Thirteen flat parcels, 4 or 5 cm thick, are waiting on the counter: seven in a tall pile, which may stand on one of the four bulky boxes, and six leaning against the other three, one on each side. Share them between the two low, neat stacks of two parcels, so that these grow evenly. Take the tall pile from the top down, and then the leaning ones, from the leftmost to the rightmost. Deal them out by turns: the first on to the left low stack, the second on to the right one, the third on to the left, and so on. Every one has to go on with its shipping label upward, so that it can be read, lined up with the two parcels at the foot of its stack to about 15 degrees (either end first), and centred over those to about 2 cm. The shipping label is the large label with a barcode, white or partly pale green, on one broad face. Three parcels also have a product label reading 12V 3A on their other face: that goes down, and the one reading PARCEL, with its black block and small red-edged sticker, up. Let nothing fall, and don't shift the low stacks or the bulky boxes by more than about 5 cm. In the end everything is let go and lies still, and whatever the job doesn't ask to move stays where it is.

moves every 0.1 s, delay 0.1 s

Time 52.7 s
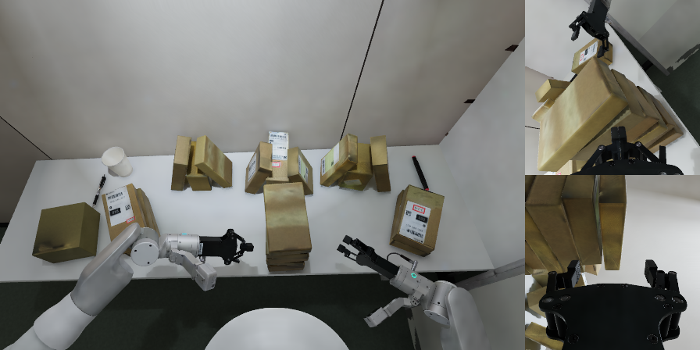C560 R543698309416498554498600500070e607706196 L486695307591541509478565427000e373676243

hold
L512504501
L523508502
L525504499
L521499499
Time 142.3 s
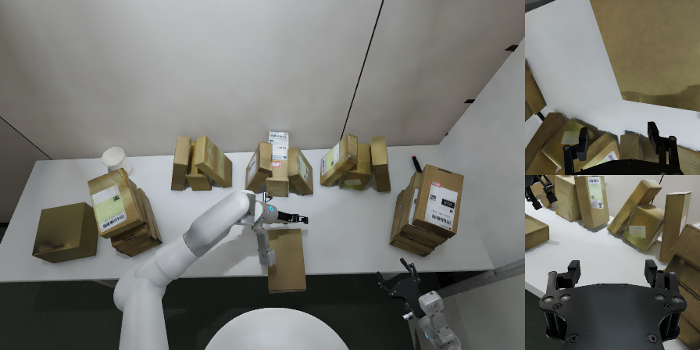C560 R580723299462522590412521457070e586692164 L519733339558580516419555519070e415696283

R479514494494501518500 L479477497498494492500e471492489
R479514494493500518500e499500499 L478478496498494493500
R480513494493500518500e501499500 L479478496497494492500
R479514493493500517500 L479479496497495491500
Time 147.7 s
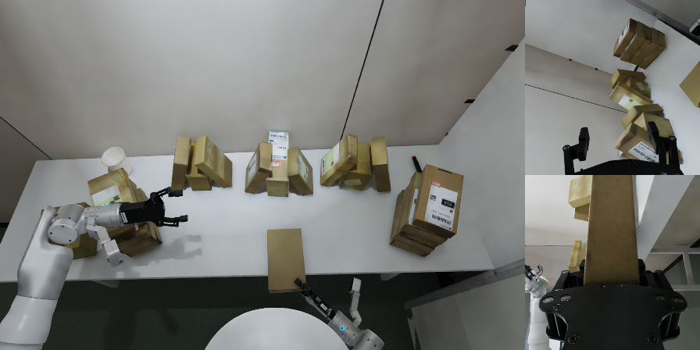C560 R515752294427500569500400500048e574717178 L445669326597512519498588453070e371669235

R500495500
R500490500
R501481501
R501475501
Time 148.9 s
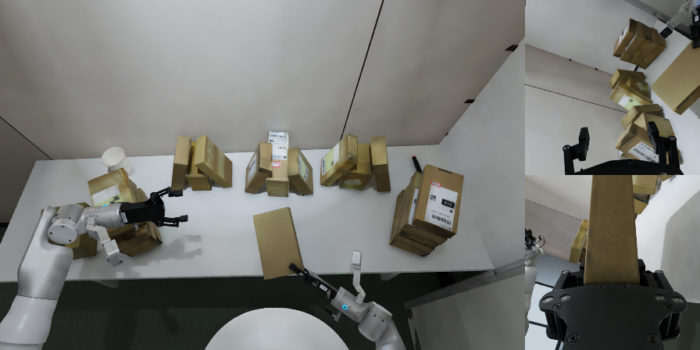C560 R511731304418500557478408469048e583721189 L445669326597512519498588453070e371669235

R494473517516492491490
R494474518517493491490
R493474518517493492490
R494474518517492493490
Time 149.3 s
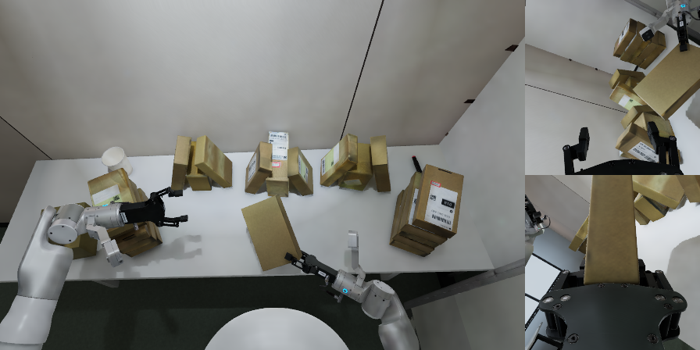C560 R508719311411500546471423444048e589724205 L445669326597512519498588453070e371669235

R494474518517492493490
R494474518517493493490
R497483511532497487490
R500493505547500482490
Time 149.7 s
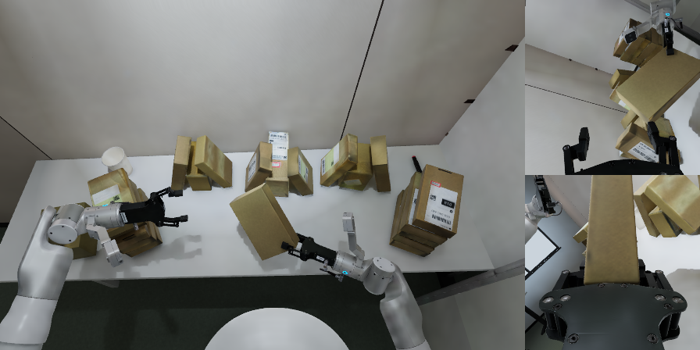C560 R507710318408499539466451420048e595724217 L445669326597512519498588453070e371669235

R499500498550499480490
R499500499550499480490
R497490506536497487490
R494480513521494493490
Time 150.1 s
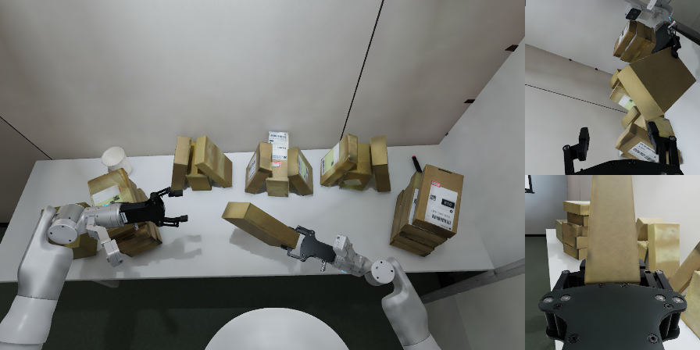C560 R506710318407500536465520409048e599721223 L445669326597512519498588453070e371669235

R494474519517494495490
R494474519518494495490
R493474519518494496490
R493473519518493496490
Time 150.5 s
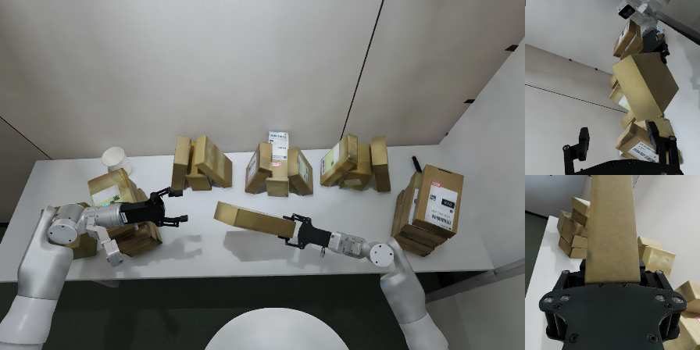C560 R503700325404500527476544414048e597720236 L445669326597512519498588453070e371669235

R493473519518493497490
R493473519518494497490
R492475519518494497490
R492474519518494498490
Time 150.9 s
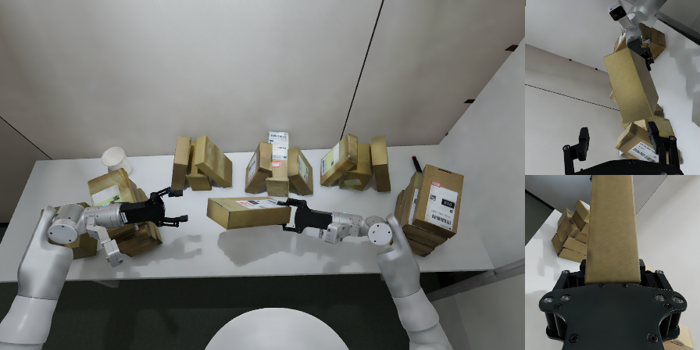C560 R500691331401500517488566426048e594717250 L445669326597512519498588453070e371669235

R496483512510497499490
R496485510509497500490e499488518
R495486510511496499490e499486520
R495483512511497499490
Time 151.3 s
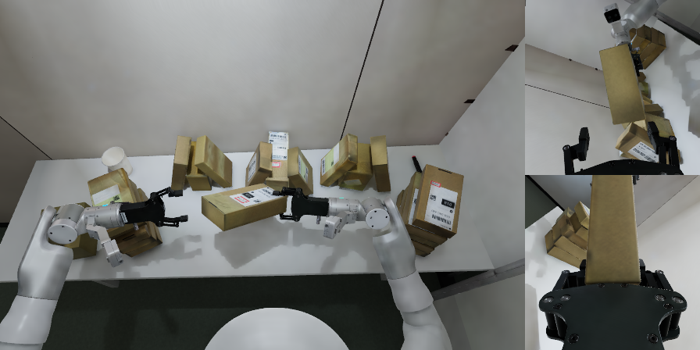C560 R498684336401500510493578437048e591714259 L445669326597512519498588453070e371669235

R497489507506498500490
R498491506505498500490
R498492506506498500490
R497490506506499500490e502488510
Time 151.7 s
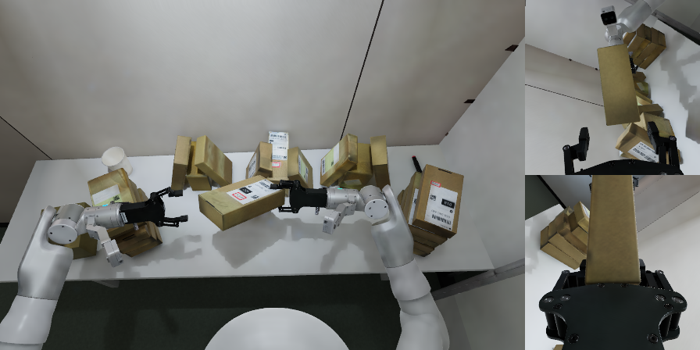C560 R496681338400500507496583445048e590710265 L445669326597512519498588453070e371669235

R497492505504499500490e504488509
R499492505504498500490
R498492505505498500490
R498491505505499501490
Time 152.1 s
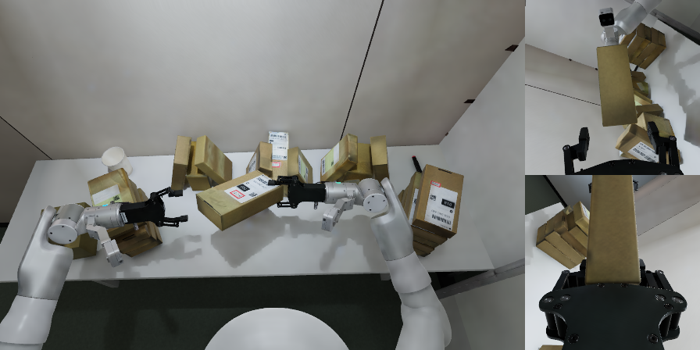C560 R495679340400501504499587450048e590707268 L445669326597512519498588453070e371669235

R499494504
R500497502e505493503
R500498501e506493502
R501498501
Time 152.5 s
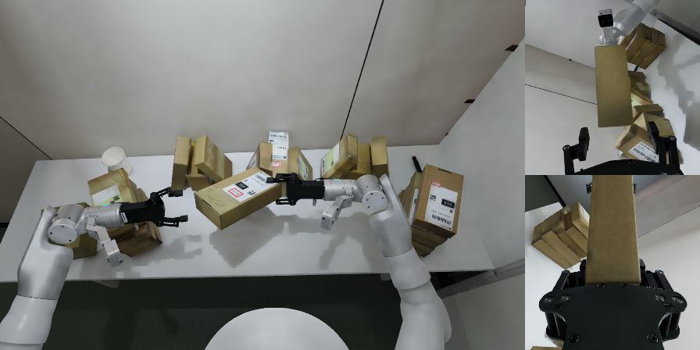C560 R495678341400501504499588452048e590705270 L445669326597512519498588453070e371669235

R501497501
R501497501
R500498500
hold
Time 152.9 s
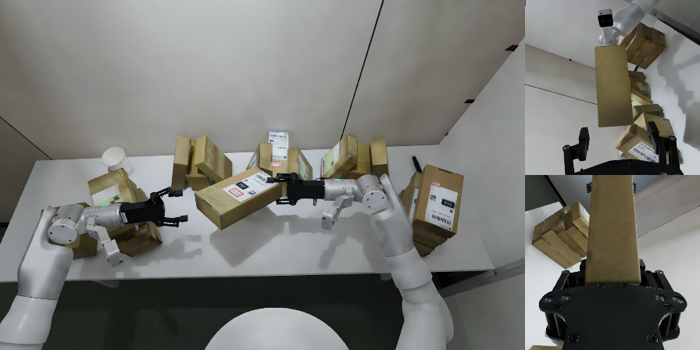C560 R495678341400500504498588452048e590705270 L445669326597512519498588453070e371669236

hold
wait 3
L511503505
L521505509
L521503507500502499500
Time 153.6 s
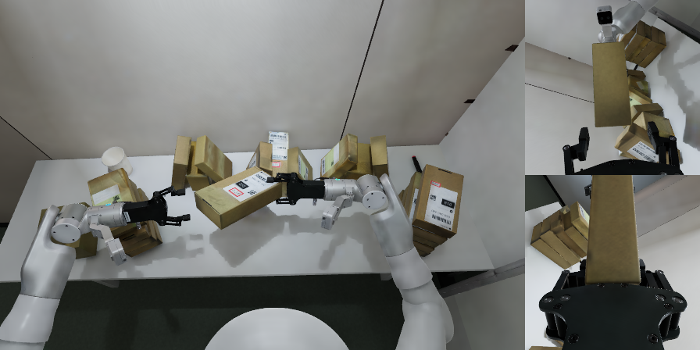C560 R495677341400500504498588452048e590705270 L447670327597512520499588452070e371670237

L517501504
L514501504
L513500502
L511500502
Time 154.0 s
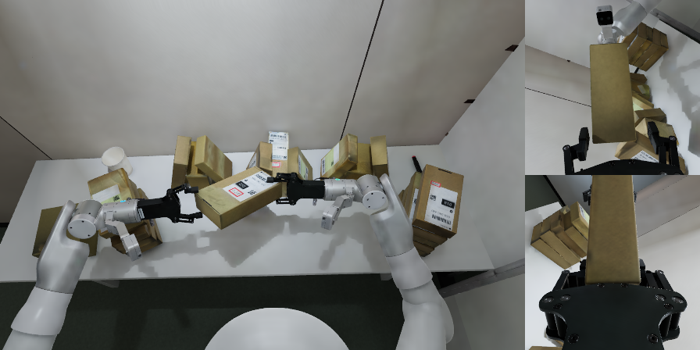C560 R495677341400500504498588452048e590705270 L455671329598512518499588452070e372674241

L509499501
L506499501
L505500501
L507500501
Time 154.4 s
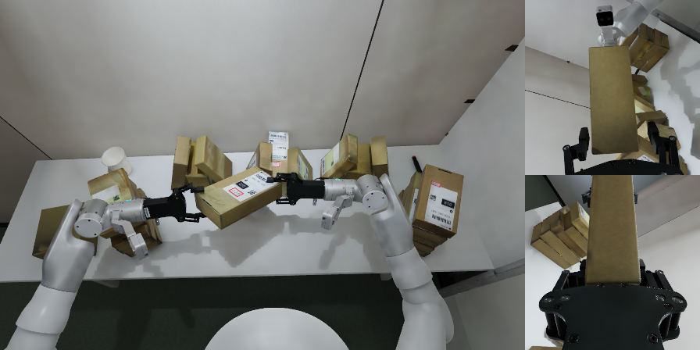C560 R495677341400500504498588452048e590705270 L458671330598512518499588452070e373675242

L508500501
L507499501
L504499501501500500460
L501499500501500500460
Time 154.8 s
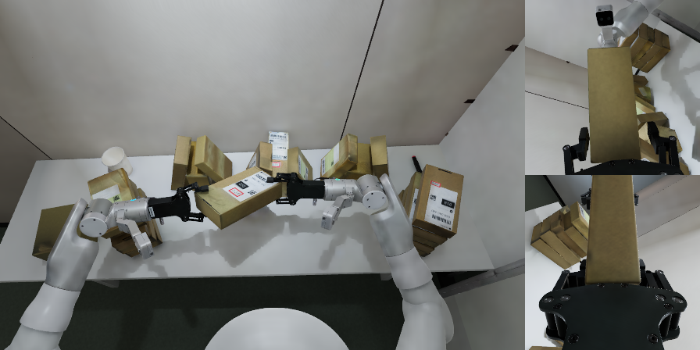C560 R495677341400500504498588452048e591705270 L460672330598511518499588452060e373676243

L500499500500500500460
L500501499500500501460
L500501499500500501460
L500501499500501501460
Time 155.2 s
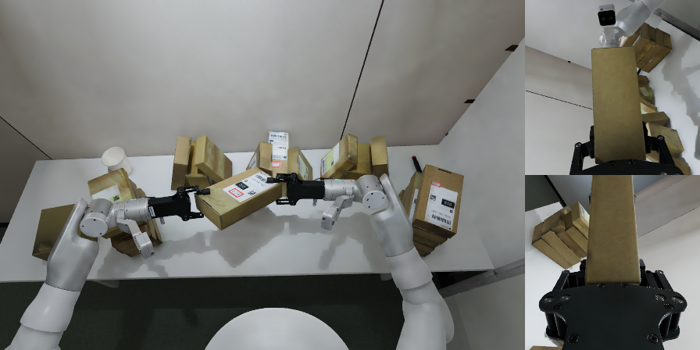C560 R495678340400500504498588452048e591705270 L460671330598511519499588452048e373676243

hold
hold
hold
hold
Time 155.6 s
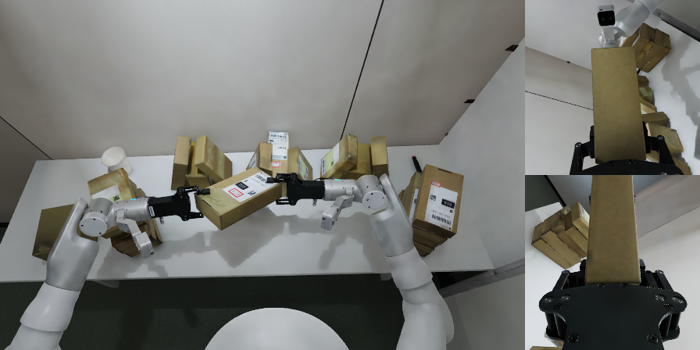C560 R495678340400500504498588452048e591705270 L460671330598511518499588452048e373676243

R501499501500500500524
R501499501500500500524
R501500501500500500521
R500502500500500499506 L500498501
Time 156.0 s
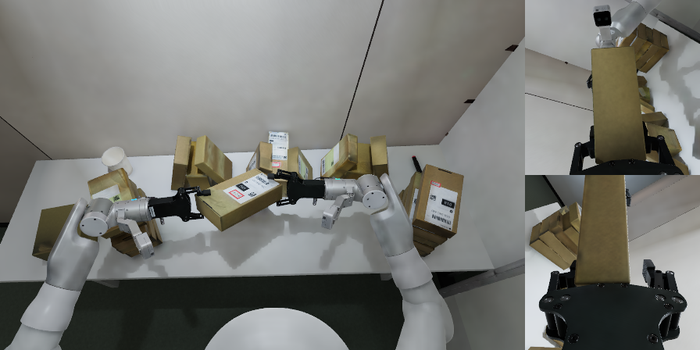C560 R495677341400499504497588452070e591705270 L460672330598513518497588452048e373676243

R499503499 L500497501
R499502499 L500497501
R499502499 L500498501
R508502499 L500498501
R516502499 L500498501
R527501500 L500498501
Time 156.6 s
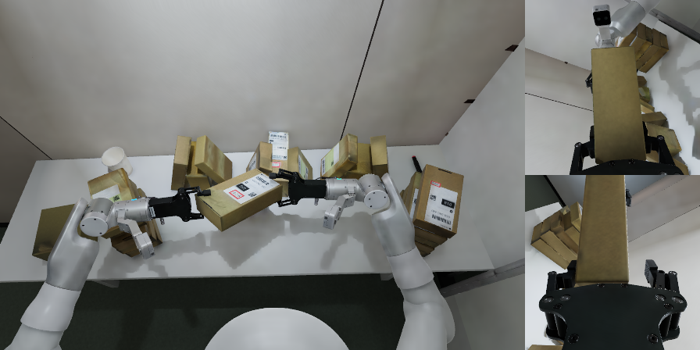C560 R498677341400500504498588453070e593704269 L460672330598513518497588452048e373676243

R534502500
R527502501e519489493
R526502501e520486493 L490496501504500500490
R531503499 L481493503507500501490
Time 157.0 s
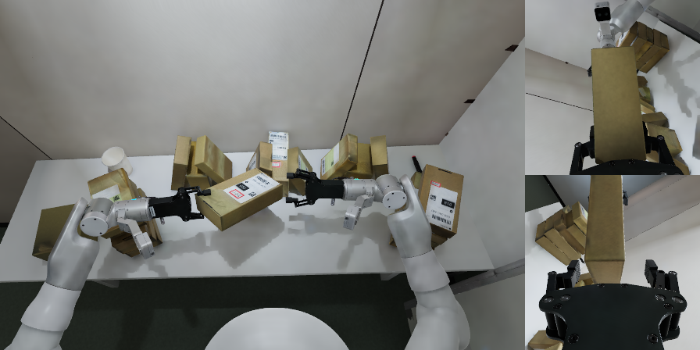C560 R509676340400499504498588452070e599701266 L459671330598512517498589454048e373676243

R527503501 L482494503506500501490
R513502501 L477492504508500501490
R503502500e508490500 L469490505511499502490
Re508488500 L463487508513498502490
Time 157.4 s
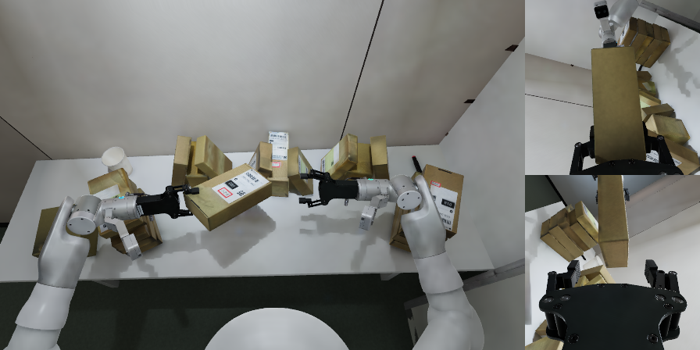C560 R516677340400499504497588452070e603698264 L450668331598511519496594465048e373675243

R500502500 L477492505508499501490
L477494505509496501490
L470494505513495502490
L469495506511494502490e499502492
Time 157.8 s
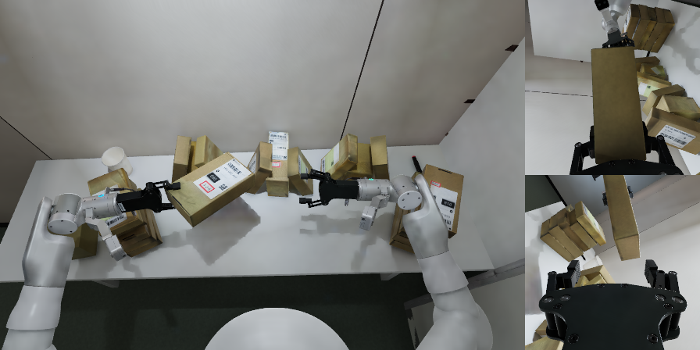C560 R516677340400500504498588453070e605696264 L438665334596509525495598480048e372675241

Re505491501 L470498506511492502490e498502487
Re506490501 L466499505513489502490
L476501503508492502490
L478503502507491501490e500511484
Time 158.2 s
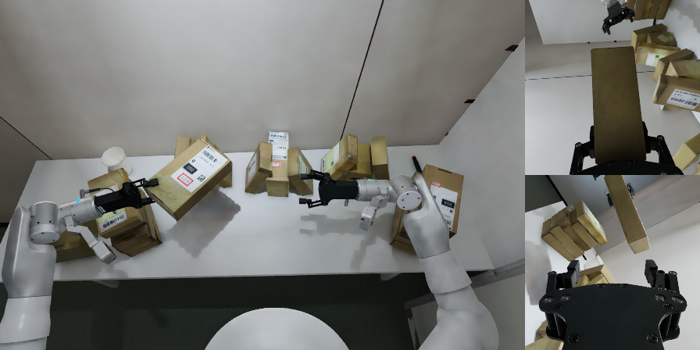C560 R516677340400500504498588452070e606694264 L427664336592507538494600495048e372677235

L473505503509487502490e502519478
L469506501508483502490
L471509499507482502490
L471509497505482502490
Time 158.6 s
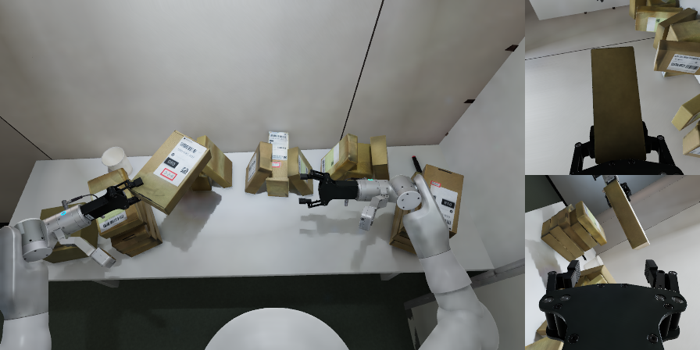C560 R516677340400500504498588452070e606694264 L415666338581504558490599506048e374687227

Re504493501 L471508496503481502490
Re504492501 L471508494502480501490
L472509492501480500490
L472510490499481500490
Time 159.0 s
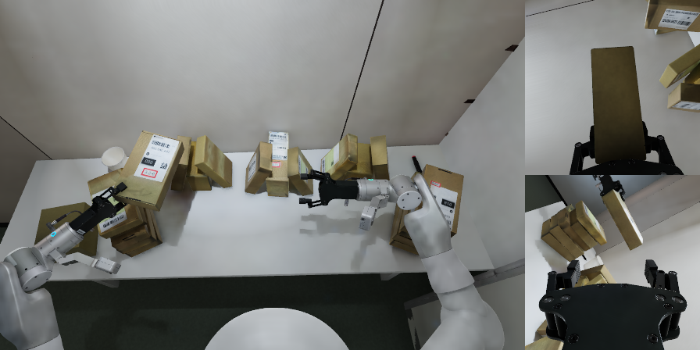C560 R516677340400500504498588452070e607692264 L403669337561504579487599505048e382702217

L472510490498481499490
L470511489497481498490
L471512488496481498490
L473512489496482497490
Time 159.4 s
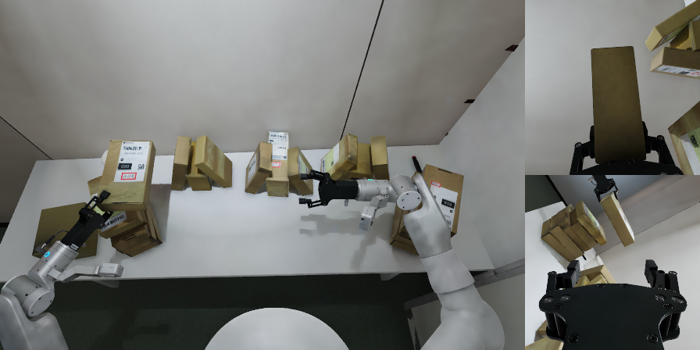C560 R516677340400500504498588452070e607692264 L390674333537506593489599497048e390710209

L478510490497486497490
L483508492497489498490
L491504495498494499490
L493503496499495500490
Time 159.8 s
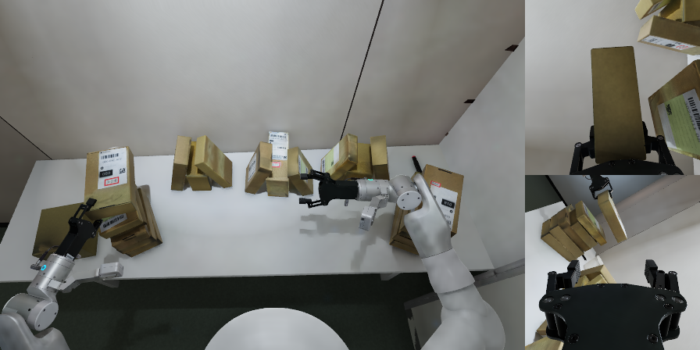C560 R516677340400500504498588452070e607692264 L383677331523509597494600492048e395714205

L491504496499494499490
L491505495499494499490
L493504496499495499490
L494503497499496499490
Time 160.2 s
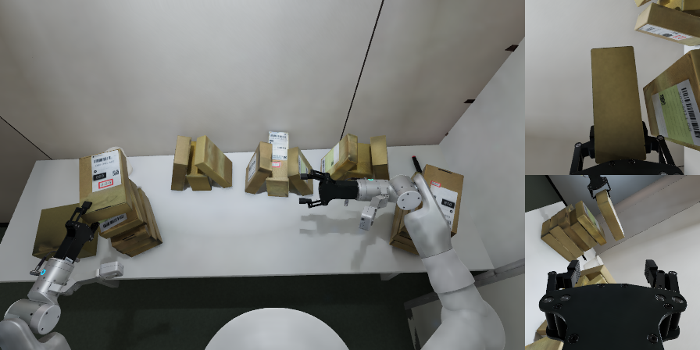C560 R516677340400500504498588452070e607692264 L379679329515509598497600491048e397716203

L494503497498496500490
L493503497498496500490
Re502495501 L494502497499496500490
Re502495501 L497502498
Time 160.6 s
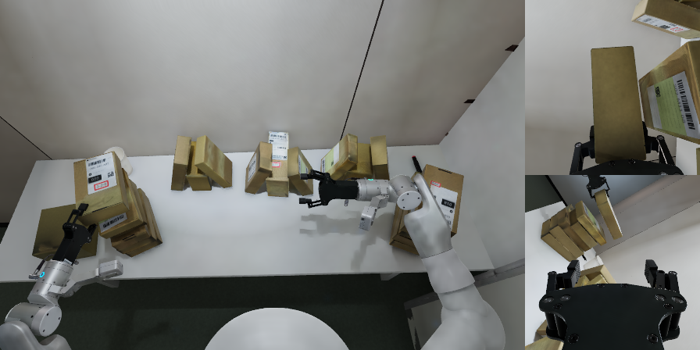C560 R516677340400500504498588452070e607692264 L376680328510511599499599489048e398716203

hold
hold
hold
hold
hold
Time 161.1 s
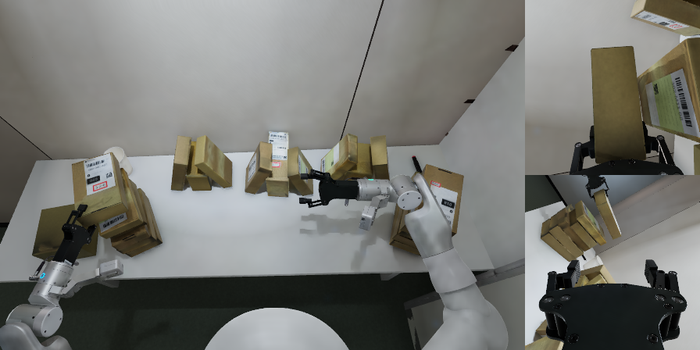C560 R516677340400500504498588452070e608691264 L377680328509511599499599489048e399717202

hold
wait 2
L499514500
L497529500
L498528501
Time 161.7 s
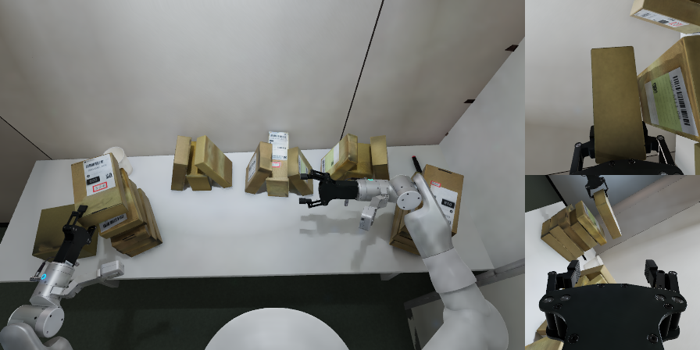C560 R516677340400500504498588452070e608691264 L376685328509510599497599490048e400718202

L499515501
L501508501
L501505501495500500514
L501501501491500500512
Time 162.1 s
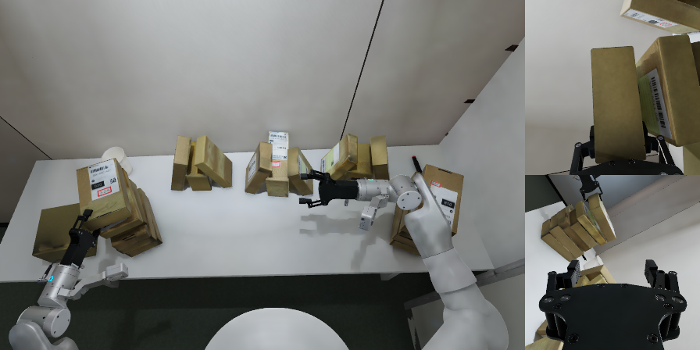C560 R516677340400500504498588452070e608691264 L375688328508513599499599487048e400717201

L501501501485500501522
L501499500482500502514
L501499493488501502509
L500500485494501501500
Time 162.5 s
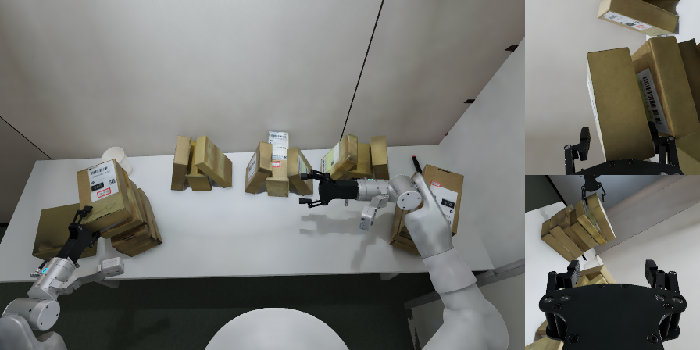C560 R516677340400500504498588452070e608691264 L376688327508532594497595468070e394712201

L498503478
L498501476
L498493475503500500500
L498484476506500500500
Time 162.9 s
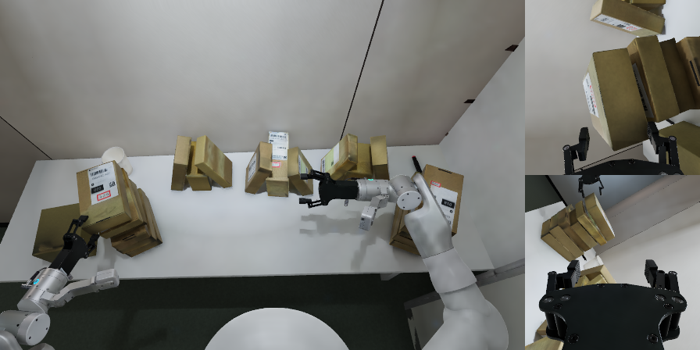C560 R516677340400500504498588452070e608691264 L375687318509532594497595468070e395711198

L507480489502499492500e498492489
L517478501497499484500e484481495
L524481509495499483500
L524483513495498483500
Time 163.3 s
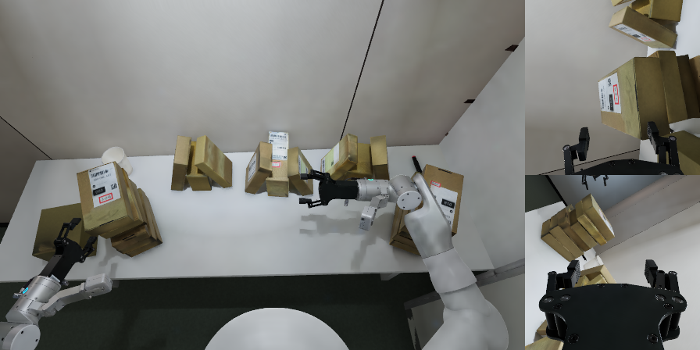C560 R516677340400500504498588452070e608691264 L380678317512531594516593468070e393708196

L525488518495498483500e479481509
L526491521495498483500e479479510
L526500524494497483500
L526502526495497484500
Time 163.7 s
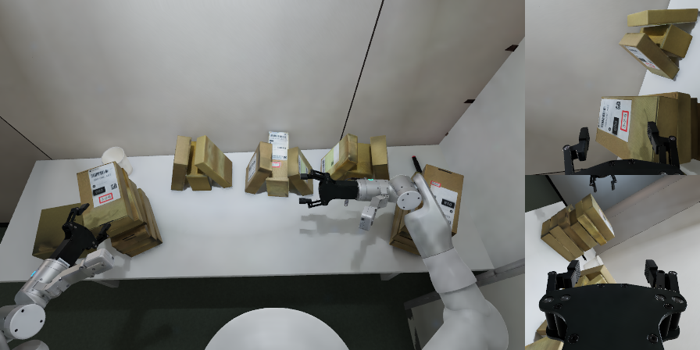C560 R516677340400500504498588452070e608691264 L390673325516533593541583463070e385701201

L526506527495496484500
L525509527496495484500
L518508518497498490500
L517511517497497491500
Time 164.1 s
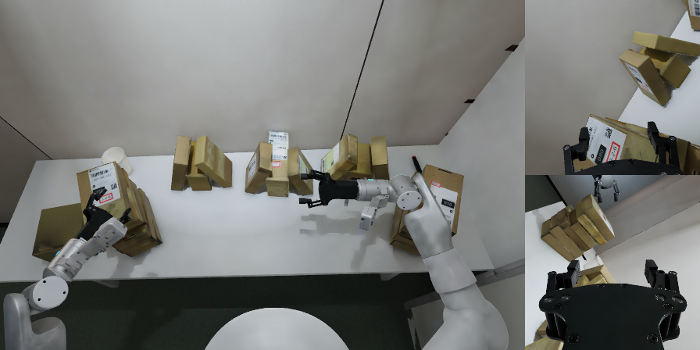C560 R516677340400500504498588452070e608691264 L399675334517535592559571462070e381698208

L517514523497494488500
L518514519498497490500
L517515519499496491500
L516520523498494489500
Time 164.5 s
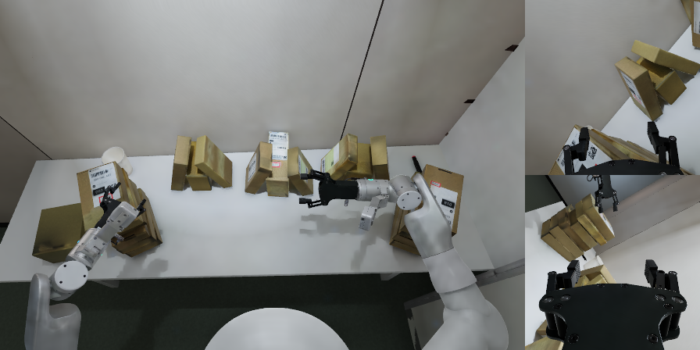C560 R516677340400500504498588452070e608691264 L404680343514534593573560467070e380698215

L518520520498495490500
L515520520500495490500
L516524523500494490500
L516527524499493490500
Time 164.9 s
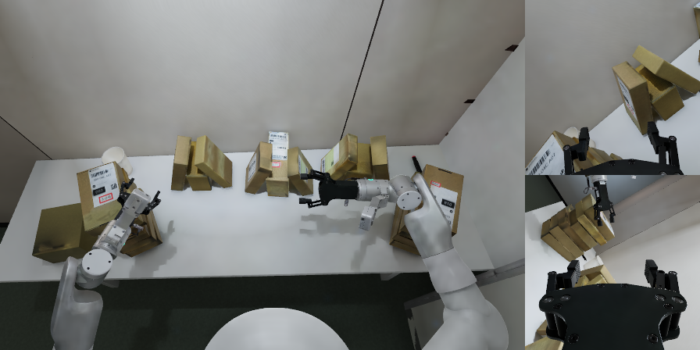C560 R516677340400500504498588452070e608691264 L410688351509533594583549474070e383704222

L516527524501493491500
L515528523502494492500
L515530523501494492500
L510519515500496495500
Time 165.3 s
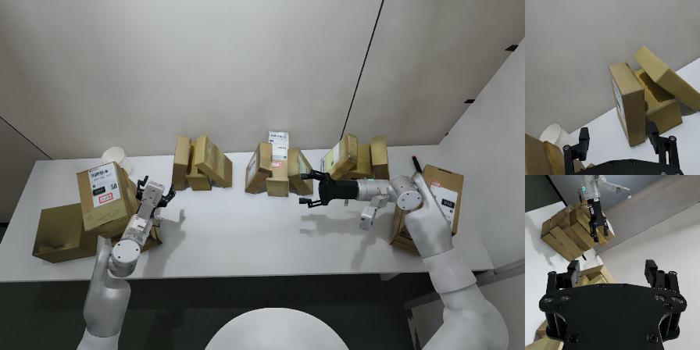C560 R516677340400500504498588452070e608691264 L414699360502530595590540485070e390713229

L509519516501497497500e511510509
L506524520502495497500e515512510
L510531521501495496500
L509521515501497497500
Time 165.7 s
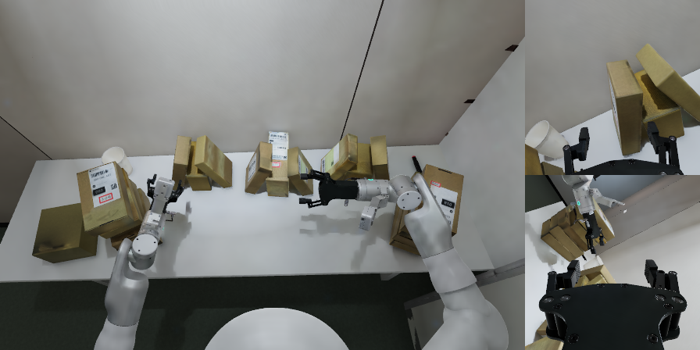C560 R516677340400500504498588452070e608691264 L417707367497528596593537493070e396719233

L507517513501498499500
L504516513501497500500
L505517512501498499500
L505513510501498499500
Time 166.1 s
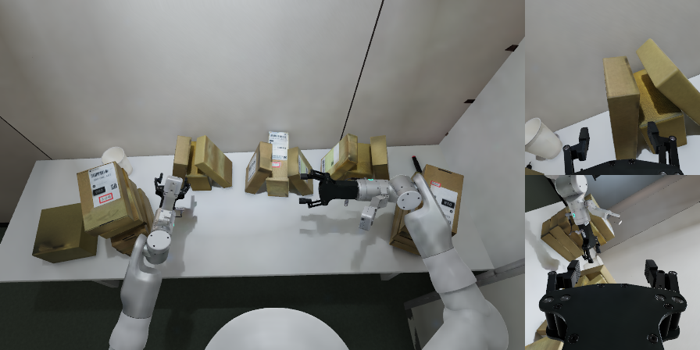C560 R516677340400500504498588452070e608691264 L418712372493525596593536497070e401722236

L504512508
L505509507
L503508506500499500500
L503508506
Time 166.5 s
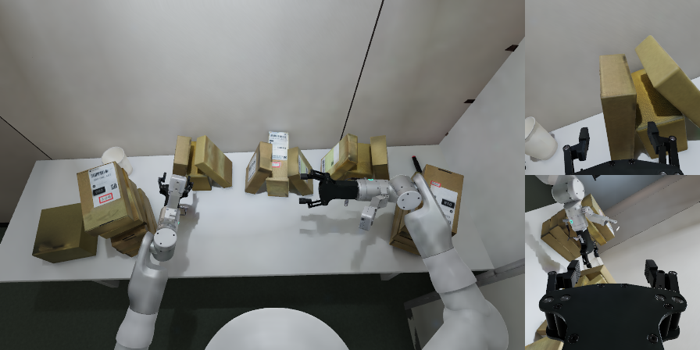C560 R516677340400500504498588452070e608691264 L419715375491525596594535500070e404724238

L504508505500499499500
L503508505
L504506504
L502504502
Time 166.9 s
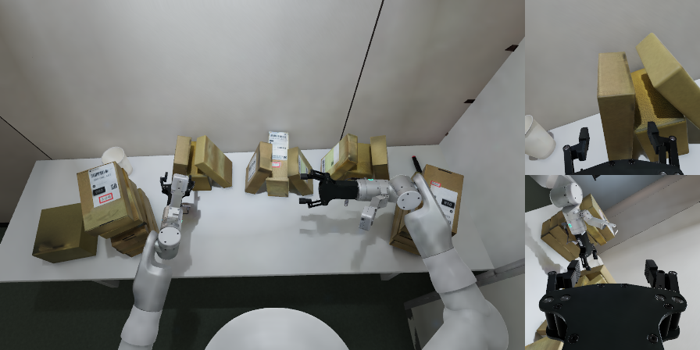C560 R516677340400500504498588452070e608691264 L420718376490525596594535501070e406724239

L502502501
L502502501
L502502501
L502502501
L501501501
hold
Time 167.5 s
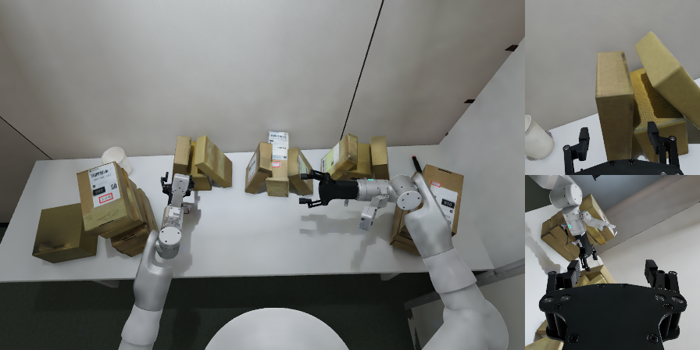C560 R516677340400500504498588452070e609692261 L420718376490525596594535501070e406724240

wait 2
R503505493505505502500 L499503511
R505511487510510504500 L497506523
R504518483510512503500 L496507529
R501519484509513502500 L496506530
R499520486509514502500 L497505523
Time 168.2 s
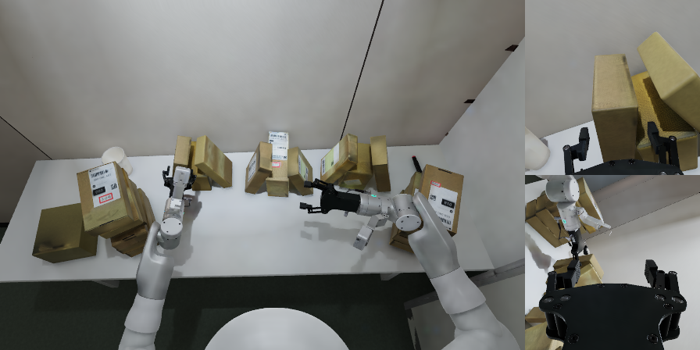C560 R518682336403494522487594468070e614695250 L419721387490525596594535501070e408723246

R498521488508514502500 L498503516
R498521491507514502500 L499502508501500500460
R498520493508515502500 L500500503501500500460
R497520495508515502500 L500501500500500500460
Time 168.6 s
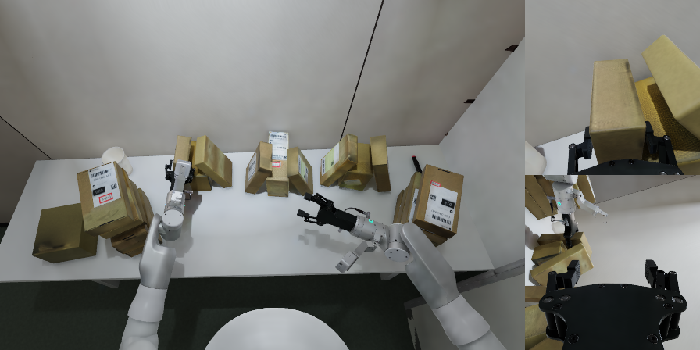C560 R517690333410488542480597485070e615700238 L418721391490524597594535501048e409722250

R496520497508514503500 L501501500499500500460
R495518500508514504500 L501501500500500500460
R495517502508514504500 L501501500500500500460
R494516505509513505500 L499496499
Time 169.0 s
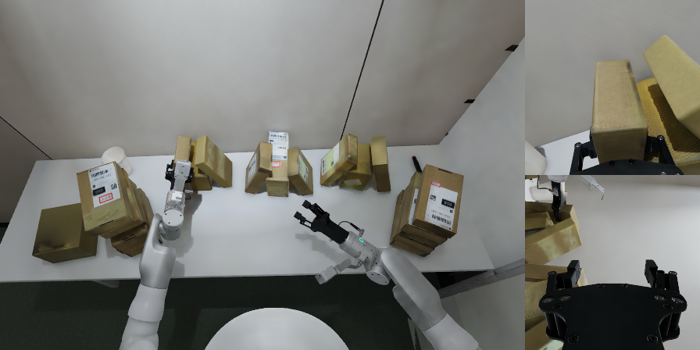C560 R516697334421478558475597504070e611708230 L418721391490524597594535501048e409722251

R493516507510513505500e473531491 L497491499
R493516512509514506500 L493480500
R493515514509513507500 L490469501
R494510508505507504500 L493462495506502507490
